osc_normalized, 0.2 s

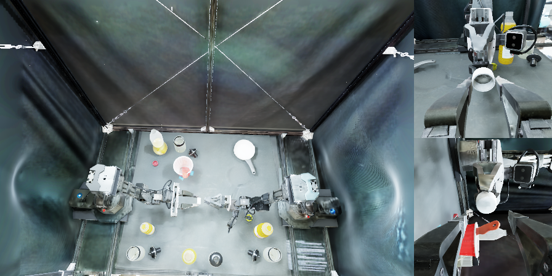R -2 -5 138, 2 100 -2, 0 2 100, 51. L -5 41 137, -2 -100 -1, -100 2 0, 29. Camera -221 8 1250, 44 -1 -90, 3 -100 2

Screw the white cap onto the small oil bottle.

[-0.003, 0.054, -0.005, 0.000, 0.000, 0.000, -0.48, 0.000, 0.000, 0.000, 0.000, 0.000, 0.000, 1.00]
